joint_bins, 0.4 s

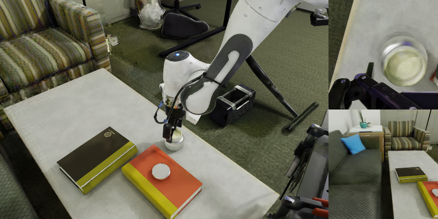R joints -31 82 21 -81 -51 155 8, 597 -101 58, 0 0 -100, -18 98 0, 89. Camera 236 446 756, 45 -60 -66, -80 -60 0

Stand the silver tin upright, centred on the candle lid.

128 128 128 128 128 129 128 99
